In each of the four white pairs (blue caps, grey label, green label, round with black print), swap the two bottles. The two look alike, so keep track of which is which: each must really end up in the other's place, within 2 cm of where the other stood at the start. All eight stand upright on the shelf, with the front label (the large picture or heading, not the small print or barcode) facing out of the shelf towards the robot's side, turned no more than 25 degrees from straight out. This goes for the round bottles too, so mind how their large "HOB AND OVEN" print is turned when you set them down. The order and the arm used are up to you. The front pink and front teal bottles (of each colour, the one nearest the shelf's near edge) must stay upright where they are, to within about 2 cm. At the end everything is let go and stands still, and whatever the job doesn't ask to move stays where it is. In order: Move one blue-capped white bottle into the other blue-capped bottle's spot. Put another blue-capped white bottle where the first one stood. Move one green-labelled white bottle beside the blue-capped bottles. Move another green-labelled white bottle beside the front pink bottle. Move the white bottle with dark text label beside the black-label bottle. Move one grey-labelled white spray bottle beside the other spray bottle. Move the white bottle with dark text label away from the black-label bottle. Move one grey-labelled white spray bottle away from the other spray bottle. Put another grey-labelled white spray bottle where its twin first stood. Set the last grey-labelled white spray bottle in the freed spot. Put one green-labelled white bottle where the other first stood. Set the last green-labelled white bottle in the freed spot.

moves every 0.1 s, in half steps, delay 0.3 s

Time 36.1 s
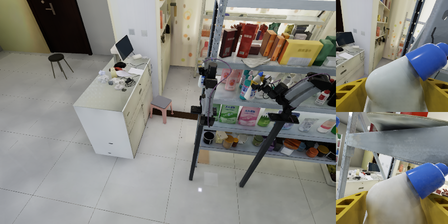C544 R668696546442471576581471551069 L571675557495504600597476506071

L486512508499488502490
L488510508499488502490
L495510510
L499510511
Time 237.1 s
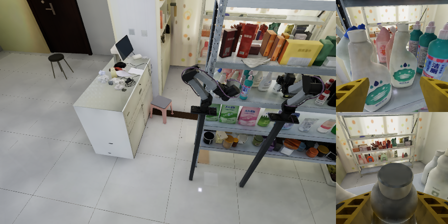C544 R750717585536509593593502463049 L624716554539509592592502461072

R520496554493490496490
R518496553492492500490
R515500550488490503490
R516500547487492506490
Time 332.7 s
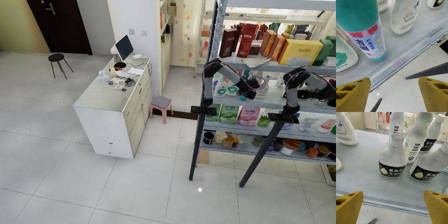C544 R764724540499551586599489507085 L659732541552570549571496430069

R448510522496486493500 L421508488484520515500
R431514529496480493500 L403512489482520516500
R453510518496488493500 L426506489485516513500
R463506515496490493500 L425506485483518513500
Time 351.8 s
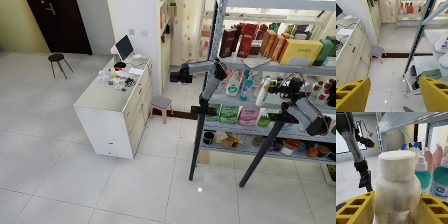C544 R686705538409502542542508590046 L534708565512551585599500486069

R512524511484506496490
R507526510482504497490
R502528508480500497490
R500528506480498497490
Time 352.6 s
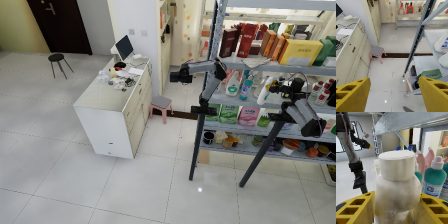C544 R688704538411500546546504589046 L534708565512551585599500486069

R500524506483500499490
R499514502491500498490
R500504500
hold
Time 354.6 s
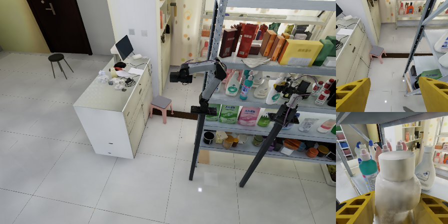C544 R716711551439505579579506561046 L534708565512551585599500486069

R533520526499510504490
R531520526497510505490
R524518524497508505490
R519518523496506507490
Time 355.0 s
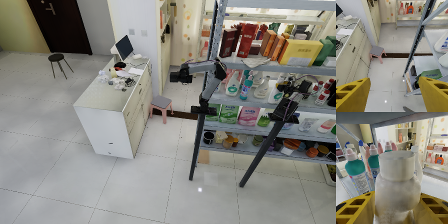C544 R722712555444505583583505556046 L534708565512551585599500486069

R513518521498506507490
R510518518498506507490
R509514516497506505490
R511510517499506504490
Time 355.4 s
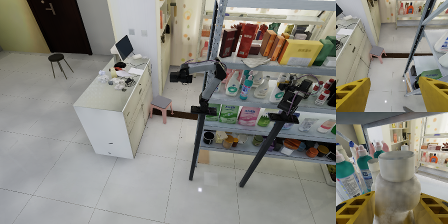C544 R727713560448505585585507552046 L534708565512551585599500486069

R510510518499506504490
R510508520499508504490
R508506519501508504490
R508502519503508503490
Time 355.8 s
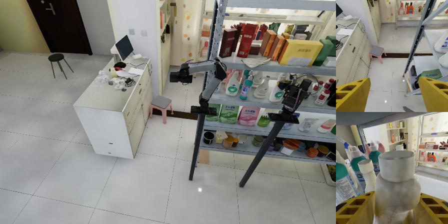C544 R729714563451505587587510549046 L534708565512551585599500486069

R510500520505508503490
R510500520505508503490
R508494521507510502490
R508488521509510502490
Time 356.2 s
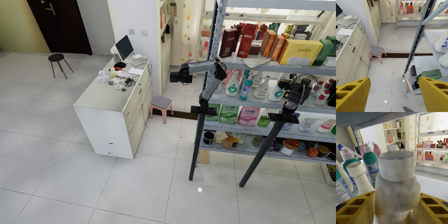C544 R731714567454505588588512546046 L534708565512551585599500486069

R508484521510510499490
R511482522510510499490
R513478523512510499490
R514472527514510498490
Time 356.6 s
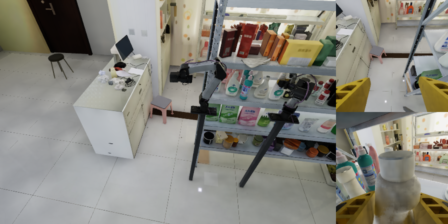C544 R733714571456503590589512543046 L534708565512551585599500486069

R514470527516510497490
R512468526516510497490
R511470524518510497490
R511472524516512497490
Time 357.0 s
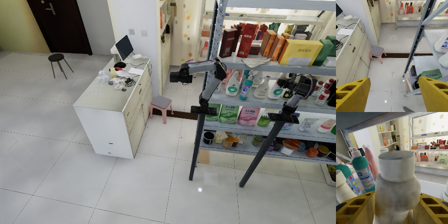C544 R734714575460502592591513540046 L534708565512551585599500486069

R513472523515512495490
R513470521517512495490
R513468521519510494490
R513470521519510494490
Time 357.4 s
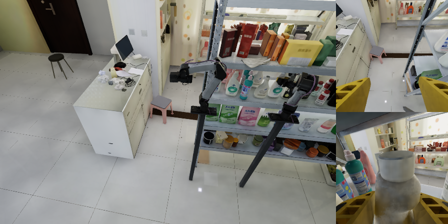C544 R735714579463500593592512537046 L534708565512551585599500486069

R504490507514508498490
R496504495510504499490
R494516487504502501490
R490526482501502504490
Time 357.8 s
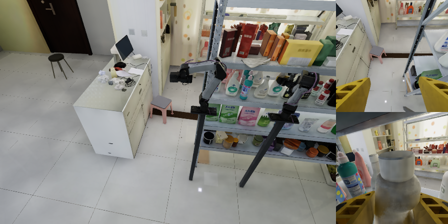C544 R737714583466498594594510534046 L534708565512551585599500486069

R491534484492500507490
R492544486483498511490
R492548488479498514490
R492546488479498514490
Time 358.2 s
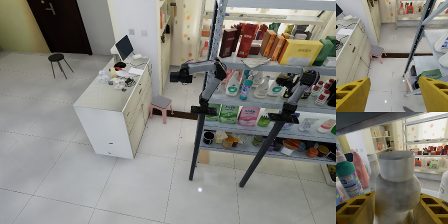C544 R737715583466496594594508534046 L534708565512551585599500486069

R492546488479498514490
R492546488479498514490
R492546488479498514490
R492546488479498514490
R490546488479498514490
R492546488479498514490
R492544488481498514490
R494522493490498507490
R498498501501498502490
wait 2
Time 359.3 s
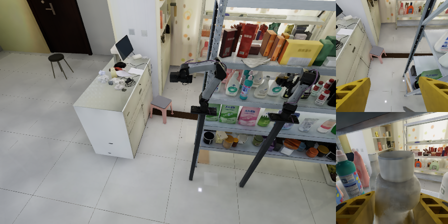C544 R737716582465496594593507535046 L534708565512551585599500486069

hold
hold
R501498502499500502528
R501498502499500502528
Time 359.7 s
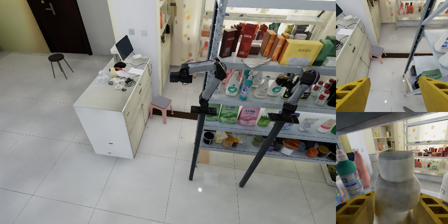C544 R737716582465496594593507535046 L534708565512551585599500486069

R502498501500500500521
R502490501505502494500
R502488501508502491500
R503488503508502491500
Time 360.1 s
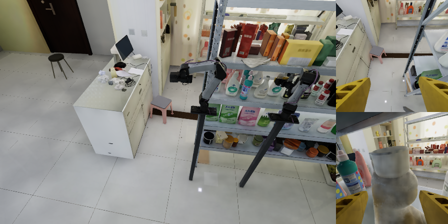C544 R736717582464497593592513536073 L534708565512551585599500486069

R502486501508502491500
R502486501508502493500
R502488501507502494500
R502488501505502494500
R502492501
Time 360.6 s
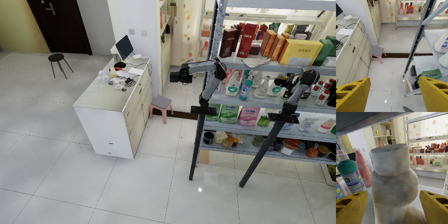C544 R736717582464497593593512536073 L534708565512551585599500486069

R502494501
hold
R500512487495498504500
R498516473493496506500
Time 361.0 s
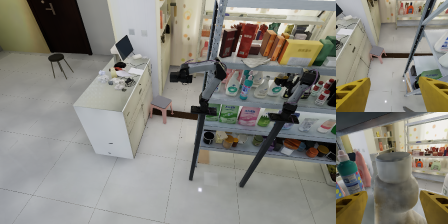C544 R736715582464495593593507536073 L534708565512551585599500486069

R497514463495494506500
R496516457495494506500
R495520456492492507500
R495524454490490507500
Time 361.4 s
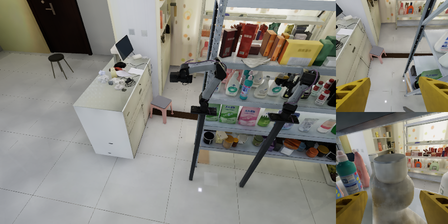C544 R738715581466496594594508534073 L534708565512551585599500486069

R500522458487488506500
R504526465480486504500
R504524465480486502500
R504520463482486501500
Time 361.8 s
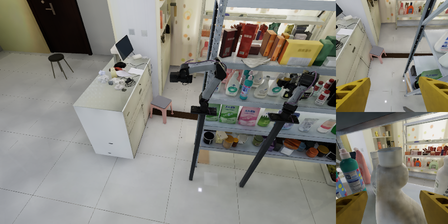C544 R740716575466497594593509535073 L534708565512551585599500486069

R503524462483488505500
R501530462481490508500
R499528463484492509500
R500522465486494508500
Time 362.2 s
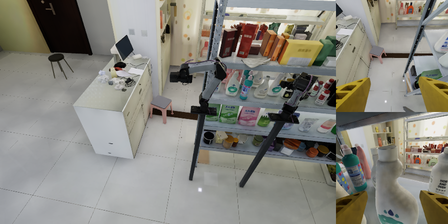C544 R743716570464503593593506535073 L534708565512551585599500486069

R502520464488496510500
R501520468488496510500
R496518474491494511500
R494514481493496511500
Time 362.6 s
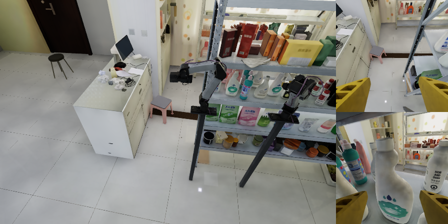C544 R746718565466508594594508533073 L534708565512551585599500486069

R497512484496498507500
R500506485497500505500
R505502488499502502500
R507500489499502502500
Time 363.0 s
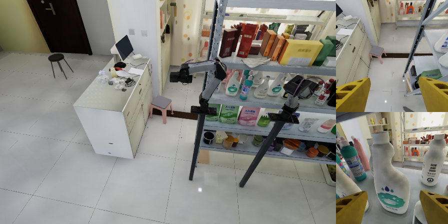C544 R748720563468511594595510531073 L534708565512551585599500486069

R503498491
R498500494
R494500495502496506500
R493500496502496506500
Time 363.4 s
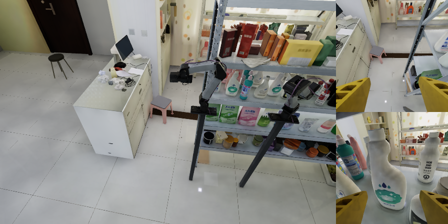C544 R750720561472513595596509527073 L534708565512551585599500486069

R493500496502496506500
R493500496502496506500
R493500496500496506500
R493502496500496506500
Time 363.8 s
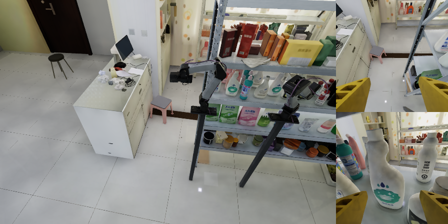C544 R750720561472513595596508527073 L534708565512551585599500486069

R493502498
R496502499
hold
hold
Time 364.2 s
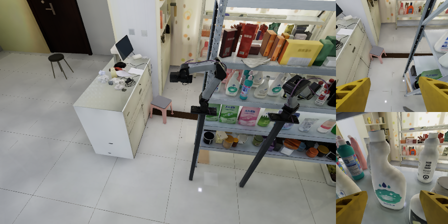C544 R750720561470511595595510529073 L534708565512551585599500486069

hold
hold
hold
hold
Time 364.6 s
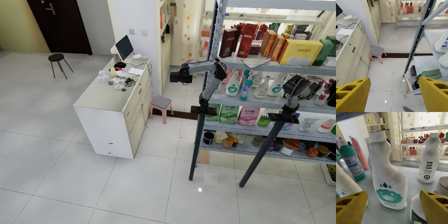C544 R750720561470511595595510529073 L534708565512551585599500486069

R503510489496504501500 L525514493492508509460
R507516475493508504500 L552528485482518518460
R508514477494508502500 L552530485482518518460
R513506475494508500500 L555526482480524523470
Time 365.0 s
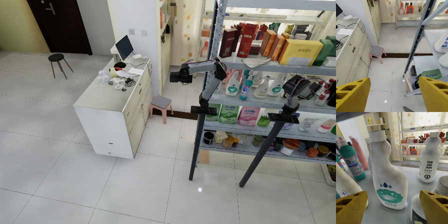C544 R749720561470512595595512529073 L535708565512551585599500486051

R518502476493510498500 L551524481477528528479
R530502468491516497500 L556528479476532530500
R532508466486518496500 L560528478474534533500
R534508461482520495500 L559528474474532533500
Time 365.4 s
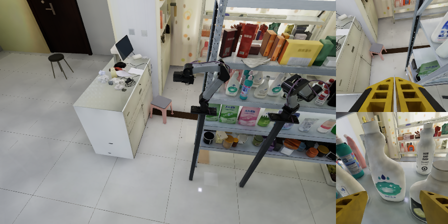C544 R753723557477516596596516521073 L543711563514560579596511475000

R536508458479520494500 L557528473474532531500
R543504450473518493500 L554530471475532528500
R550504443469516495500 L554530470473532527500
R553498438467512495500 L545528470474530524500
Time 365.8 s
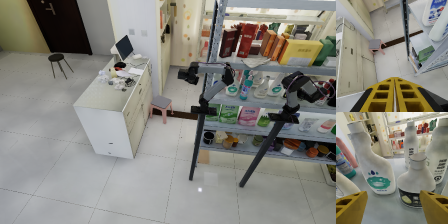C544 R760723551489522597598517508073 L552713561514570570587525458000

R546496438467508495500 L540526472475526520500
R539492442468504497500 L531524472478520517500
R542488450471502492500 L528524475480516516500
R549484454473502487500 L524522476481514514500
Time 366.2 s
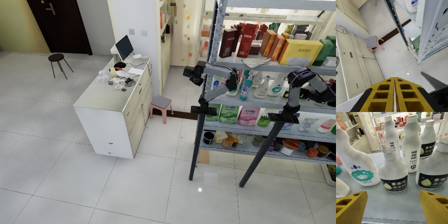C544 R772722542501535594599514494073 L560715557514579560574532441000

R556480456475504480500 L523520479483512513500
R546484465480504483500 L513516481484506509500
R536488473487502491500 L518516484484508511500
R529492477491500498500 L521516486486510515500
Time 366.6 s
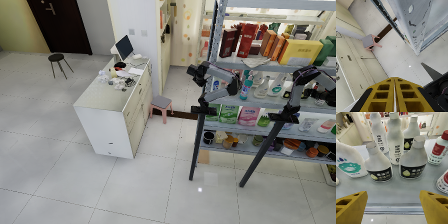C544 R782718534508546588599505489073 L566717555513584553564534431000

R520494484494498502500 L524516489488512516500
R507498489 L519514492490506515500
R494498495 L512512499493498512500
R493500496 L507512504495494512500
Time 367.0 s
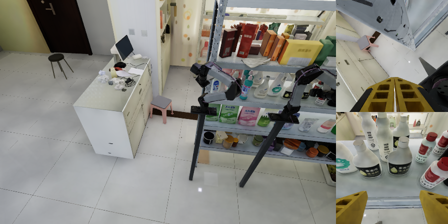C544 R789716531512549586599500487073 L572719552515588546553532421000

R494498495 L505510509498488509500
R496498495 L504508513502484506500
R497498497 L506506519505480503500
L509504522507478502500
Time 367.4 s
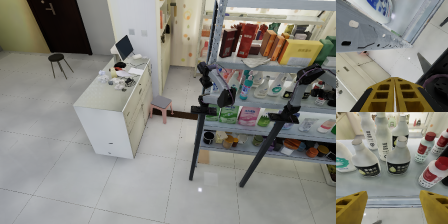C544 R788716531511550586599500488073 L578721550516590540543530415000

L512504526508476500500
L513502530510472497500
L514504533512468497500
L517504537513466494500
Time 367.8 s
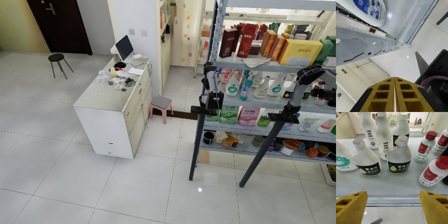C544 R788716530510551586599500488073 L583723549516591538540529413000

L522506539515464494500
L525506543517462493500
L532506545519460492500
L535506546520458490500
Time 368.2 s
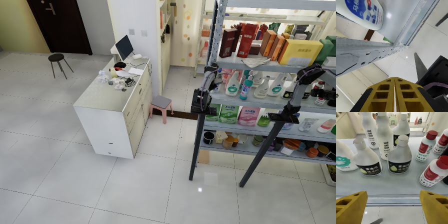C544 R788716530510551586599501488073 L587726550516591538545528415000

L537506547524454489500
L538506549528452488500
L540506551532450488500
L537504554534452488500
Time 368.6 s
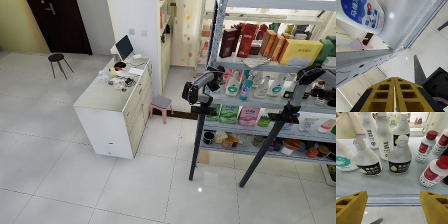C544 R788716530510551586599501488073 L592729551513590542553530420000

L531498549534456488500
L525498541526466490500
L519498530521476494500
L517502522516484497500
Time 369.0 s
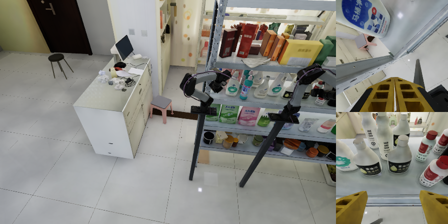C544 R788716530510551586599501488073 L598733555505587550563536431000

L513504517513488500500
L513504515511490501500
L512504513511492501500
L512504513511494501500
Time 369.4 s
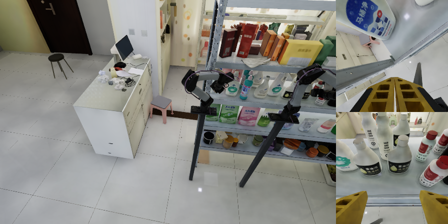C544 R788716530510551586599501488073 L600734556501585552568538437000

L510500514510494499500
L507496517512494499500
L505494517512494499500
L505494517514496498500
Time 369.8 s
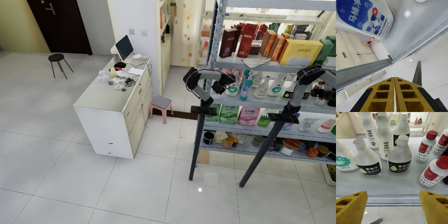C544 R788716530510551586599501488073 L601736555499586551568538437000

L505494517512496499500
L505492517512496499500
L505494515510496499500
L503494512508498498500
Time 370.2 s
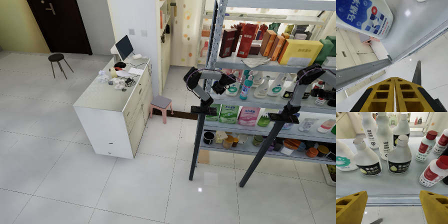C544 R788716530510551586599500488073 L601736555499586552568539438000

L502496506
hold
hold
hold
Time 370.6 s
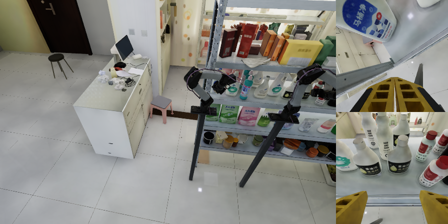C544 R788716530510551586599500488073 L602735557498583555569541441000

hold
L505506517510488499500
L513510538522476498500
L516516545534466500500
L516520547540460501500
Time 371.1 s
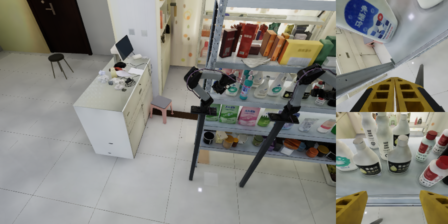C544 R788716530510551586599500488073 L601735558498583556570541442000

L513516544544460500500
L509512543546460499500
L508504541543464496500
L507500538538470495500
